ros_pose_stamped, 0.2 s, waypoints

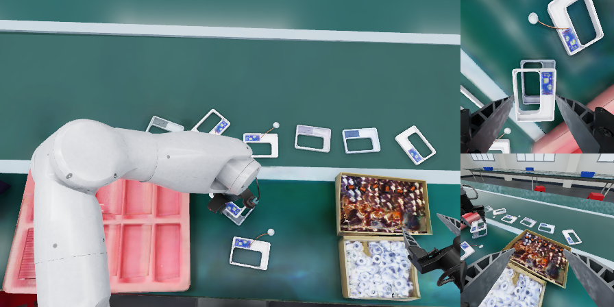R 259 -397 196, 77 31 -55, 38 -92 1, 82. L 346 17 44, 1 0 -100, -78 62 -1, 67. Camera 100 6 1084, 32 1 -95, 3 -100 0
right_pose: {position: {x: 0.2589, y: -0.3971, z: 0.1956}, orientation: {x: -0.863, y: -0.176, z: -0.465, w: 0.086}}
right_gripper: {position: 0.0821}
left_pose: {position: {x: 0.3457, y: 0.0172, z: 0.0440}, orientation: {x: -0.436, y: 0.900, z: -0.002, w: 0.004}}
left_gripper: {position: 0.0670}

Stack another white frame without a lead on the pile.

left_pose: {position: {x: 0.3416, y: 0.0147, z: 0.0407}, orientation: {x: -0.437, y: 0.900, z: -0.002, w: 0.002}}
left_gripper: {position: 0.0562}
